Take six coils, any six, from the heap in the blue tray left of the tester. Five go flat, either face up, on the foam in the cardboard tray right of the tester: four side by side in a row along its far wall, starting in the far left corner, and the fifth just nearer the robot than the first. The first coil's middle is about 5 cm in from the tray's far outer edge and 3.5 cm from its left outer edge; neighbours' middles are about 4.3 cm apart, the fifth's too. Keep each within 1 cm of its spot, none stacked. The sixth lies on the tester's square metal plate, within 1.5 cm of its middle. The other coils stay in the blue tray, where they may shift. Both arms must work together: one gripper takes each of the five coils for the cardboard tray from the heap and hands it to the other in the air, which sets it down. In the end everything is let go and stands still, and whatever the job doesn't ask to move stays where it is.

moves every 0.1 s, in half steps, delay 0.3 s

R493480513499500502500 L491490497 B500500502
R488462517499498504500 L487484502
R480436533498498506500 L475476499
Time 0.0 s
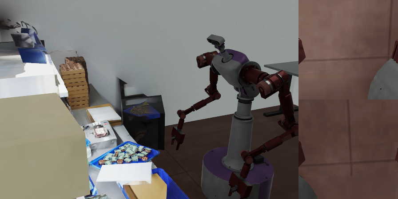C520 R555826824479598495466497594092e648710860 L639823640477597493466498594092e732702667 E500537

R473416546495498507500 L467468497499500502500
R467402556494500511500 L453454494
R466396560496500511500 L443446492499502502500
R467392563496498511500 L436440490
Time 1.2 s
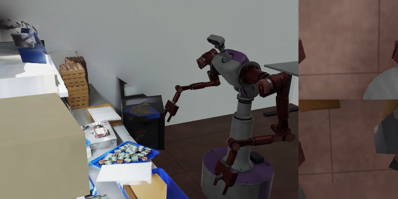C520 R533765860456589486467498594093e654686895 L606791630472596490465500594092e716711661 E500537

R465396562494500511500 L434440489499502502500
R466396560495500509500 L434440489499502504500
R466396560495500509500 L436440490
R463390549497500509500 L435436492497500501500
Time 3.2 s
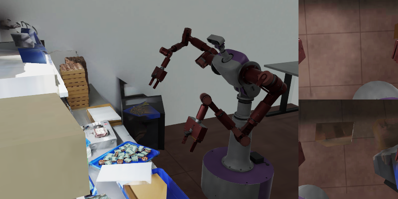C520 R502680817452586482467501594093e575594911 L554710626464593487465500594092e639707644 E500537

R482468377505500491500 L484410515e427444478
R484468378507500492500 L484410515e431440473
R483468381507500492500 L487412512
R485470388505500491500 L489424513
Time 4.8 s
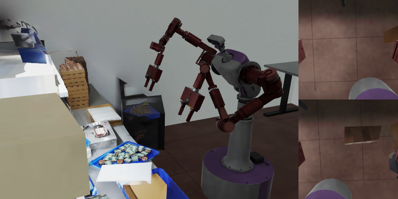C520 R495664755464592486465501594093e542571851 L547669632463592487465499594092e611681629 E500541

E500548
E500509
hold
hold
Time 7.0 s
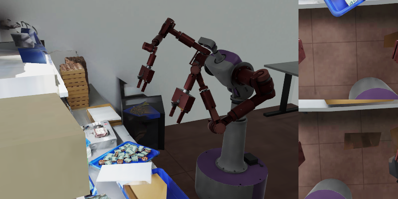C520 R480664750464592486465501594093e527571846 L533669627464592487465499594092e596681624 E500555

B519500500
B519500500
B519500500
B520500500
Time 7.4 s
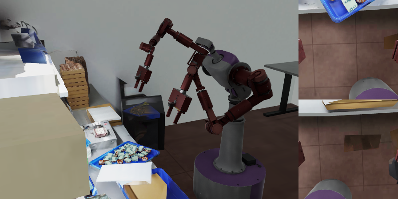C520 R475664748464592486465501594093e522571844 L528669625464592487465499594092e592681622 E500555

B520500500
B520500500
B520500500
B519500500
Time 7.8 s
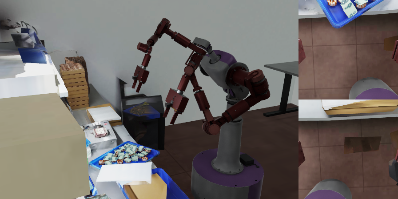C520 R470664746464592486465501594093e517571843 L523669623464592487465499594092e587681621 E500555

B519500500
B519500500
B519500500
B520500500
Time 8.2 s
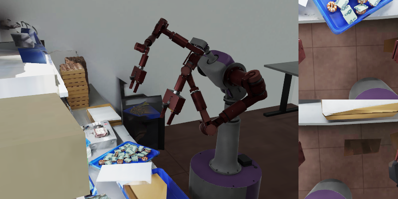C520 R465664744464592486465501594093e512571841 L518669622464592487465499594092e582681619 E500555

B520500500
B520500500
B520500500
B519500500
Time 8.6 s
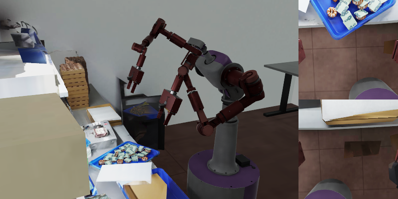C520 R461664743464592486465501594093e508571839 L514669620464592487465499594092e578681617 E500555

B519500500
B519500500
B520500500
B520500500
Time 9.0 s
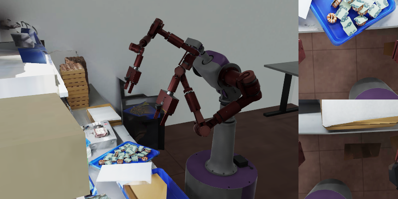C520 R457664741464592486465501594093e504571838 L509669618464592487465499594092e573681616 E500555

B520500500
B520500500
B520500500
B519500500
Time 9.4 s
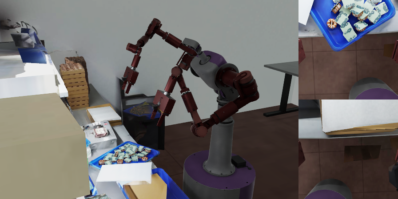C520 R452664740464592486465501594093e499571836 L505669617464592487465499594092e569681614 E500555

B519500500
B519500500
B519500500
B520500500
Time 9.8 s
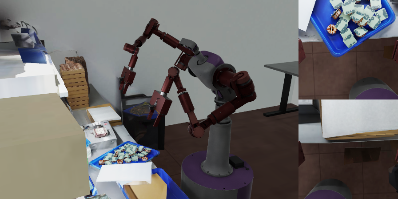C520 R447664738464592486465501594093e494571834 L500669615464592487465499594092e564681613 E500555

B520500500
B520500500
B520500500
B520500500
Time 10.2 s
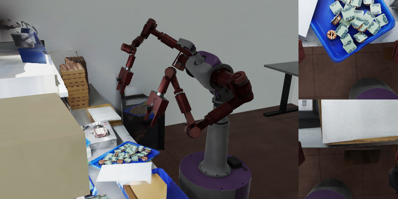C520 R443664736464592486465501594093e490571833 L496669614464592487465499594092e560681611 E500555

B520500500
B519500500
B519500500
B519500500
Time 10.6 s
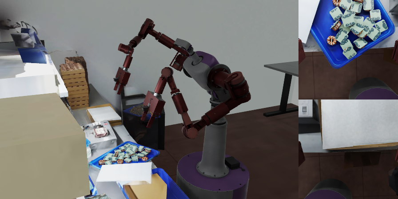C520 R438664735464592486465501594093e485571831 L491669612464592487465499594092e555681609 E500555

B519500500
B520500500
B520500500
B520500500
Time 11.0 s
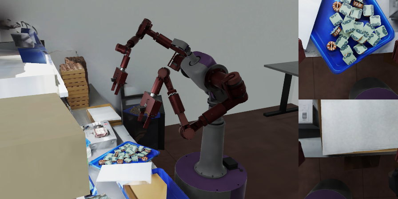C520 R434664733464592486465501594093e481571830 L486669610464592487465499594092e550681608 E500555

B520500500
B520500500
B519500500
B519500500
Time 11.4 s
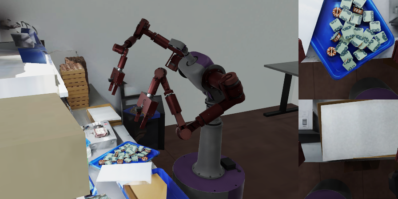C520 R429664732464592486465501594093e476571828 L482669609464592487465499594092e546681606 E500555

B519500500
B519500500
B520500500
B520500500
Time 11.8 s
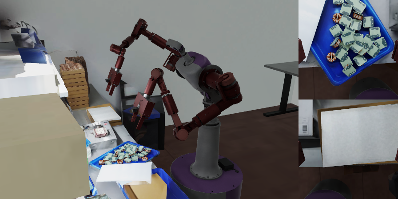C520 R424664730464592486465501594093e471571826 L477669607464592487465499594092e541681604 E500555

B520500500
B520500500
B519500500
B519500500
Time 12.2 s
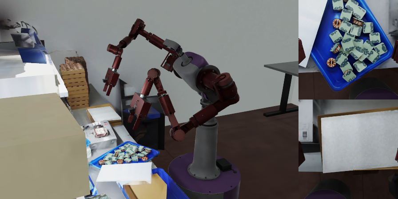C520 R419664728464592486465501594093e466571824 L472669605464592487465499594092e536681602 E500555

B519500500
B515500500
B510500500
B505500500
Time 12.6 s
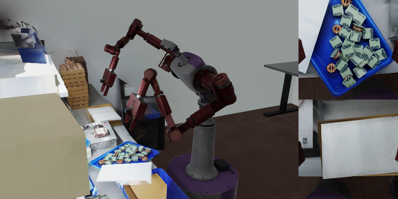C520 R415664727464592486465501594093e462571823 L468669604464592487465499594092e532681601 E500555

hold
hold
hold
L517512506503490497460
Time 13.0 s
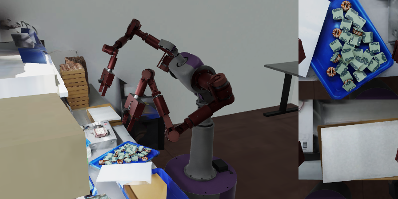C520 R413664726464592486465501594093e460571822 L466669603464592487465499594092e530681600 E500555

L533522514506480496460
L562538522509464493468
L586552533512450491482e548484402
L599562533513446488493
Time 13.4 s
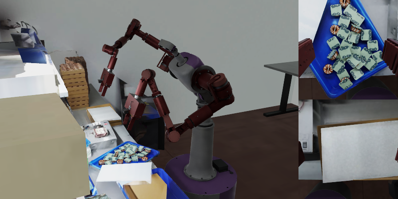C520 R413664726464592486466501594093e460571822 L469671606466593487459497591057e532680595 E500555

L602566535513442488500
L586578533510452489500e552522468
L565588525509466493500e561540484
L535574515506482496500
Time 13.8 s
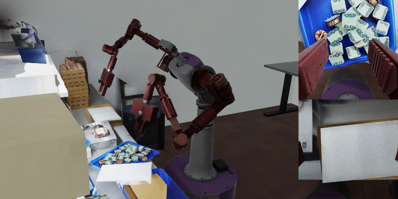C520 R413664726464592486466501594093e460571823 L489684614479597486424493565040e542681582 E500555

L511556504
L501528498e520494475
L503510499e508486477
hold
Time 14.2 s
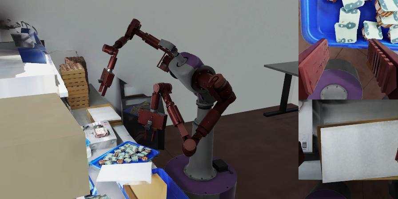C520 R413664726464592486466501594093e460571823 L497700618485598488415494552040e551686577 E500555

hold
hold
hold
L501504496505504510500
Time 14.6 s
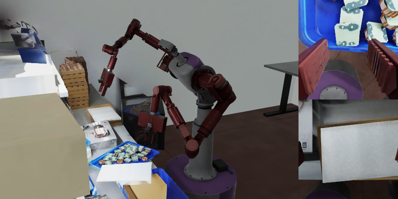C520 R413664726464592486466501594093e460571823 L497701617484598488416492553040e556686573 E500555

L503510491512506519500
L500530487511504517500
L495544490509502512500e575512469
L494542494504500506500e548510483
L496534494
L494526498
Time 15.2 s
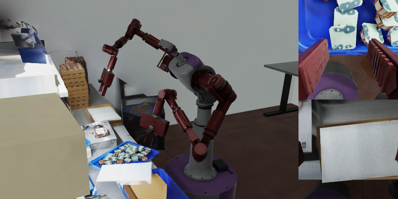C520 R413664727464592486466501594093e460571823 L496705616473596496419479554040e564688570 E500555

L496520499
L498510499
Le500510511
Le499510510
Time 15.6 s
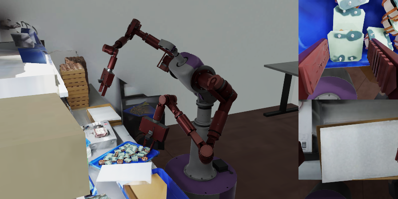C520 R413664727464592486466501594093e460571823 L495711615472596496419478554040e571690568 E500555

hold
hold
hold
L499500497496508501500
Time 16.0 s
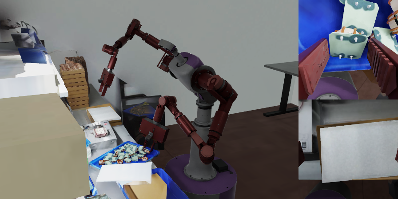C520 R413664727464592486466501594093e460571823 L495711615473596496419479554040e571691569 E500555

L498502495491514501500
L496502492490512503500
L496502492490510503500e506508506
L494504494490506505500e506514513
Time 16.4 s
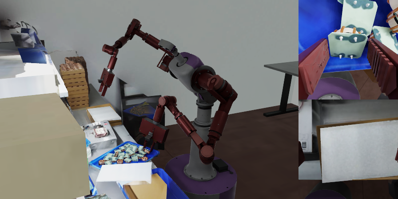C520 R413664727464592486466501594093e460571823 L495712615472596495422481559040e571691569 E500555

L496508494492502506500
L497504497497502503487
L501502498500500500487
L500500500500500500492
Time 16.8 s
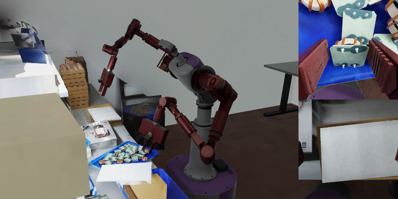C520 R413664727464592486466501594093e460571823 L494712613468594489425482564040e572691569 E500555

L500500500500500500492
L500500500500500500492
R508502490493492502460 L500484500
R513504481488484504460 L500468500
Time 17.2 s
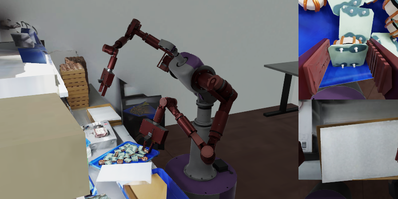C520 R413664727464592486466501594093e460571823 L493713613468594489426482564036e572691569 E500555

R520506475480476510478 L497450501e464500517
R526506469473470511491 L497438503e453498524
R533506461467464514500 L478422530519512507490
R535508455464460517500 L459412555534524512490
